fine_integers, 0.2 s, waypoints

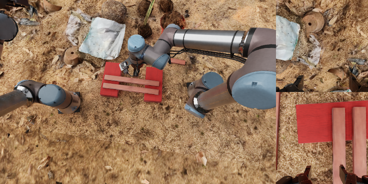R 138 -34 97, 0 0 -100, -97 23 0, 58. L 368 493 412, 49 -2 -87, 3 100 0, 88. Camera -243 -12 978, 27 -2 -96, -9 -100 -1
13818,-3407,9675,19525,-24596,-16,5784,36813,49340,41184,376,26290,-149,8759

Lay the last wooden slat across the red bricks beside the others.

21008,-12862,9470,19083,-24940,-12,5761,36814,49340,41186,375,26290,-149,8760
